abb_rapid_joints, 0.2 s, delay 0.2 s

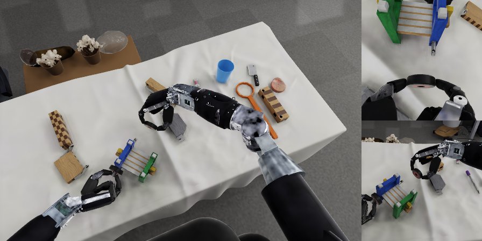R joints -82 -21 83 -32 -24 -36 26, 472 -51 64, -22 52 -82, 68 69 25, 45, tips 28 7 146, 17 74 142, 2 26 75, -14 30 76, -32 34 79. L joints -52 60 -74 -94 -129 13 33, 367 112 38, 66 -68 -34, -75 -62 -21, 13, tips -15 30 138, -5 67 135, 6 33 70, 22 35 69, 39 39 69. Camera 125 -7 764, 41 -18 -89, -39 -92 1
T_ROB_R: MoveAbsJ [-81.6,-20.8,83.3,-31.9,-23.9,-35.6,25.8], vmax, fine, tool0;
T_ROB_R: g_MoveTo 45.0;
T_ROB_R: Set_thumb [27.9,6.5,145.6];
T_ROB_R: Set_index [16.8,73.5,142.5];
T_ROB_R: Set_middle [1.8,26.4,74.6];
T_ROB_R: Set_ring [-14.4,29.7,76.1];
T_ROB_R: Set_little [-31.7,33.5,78.7];
T_ROB_L: MoveAbsJ [-51.9,60.2,-74.4,-93.8,-129.3,13.0,33.1], vmax, fine, tool0;
T_ROB_L: g_MoveTo 13.5;
T_ROB_L: Set_thumb [-15.3,29.9,138.4];
T_ROB_L: Set_index [-5.0,67.4,134.6];
T_ROB_L: Set_middle [5.7,33.0,69.5];
T_ROB_L: Set_ring [22.1,34.6,68.6];
T_ROB_L: Set_little [38.7,38.8,69.5];

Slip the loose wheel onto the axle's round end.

T_ROB_R: MoveAbsJ [-79.8,-7.5,75.5,-16.1,-26.4,-36.7,32.0], vmax, fine, tool0;
T_ROB_R: g_MoveTo 0.0;
T_ROB_R: Set_thumb [28.0,6.3,145.6];
T_ROB_R: Set_index [16.8,73.6,142.5];
T_ROB_L: g_MoveTo 0.0;
T_ROB_L: Set_thumb [-15.2,29.1,138.7];
T_ROB_L: Set_index [-5.0,67.0,134.5];
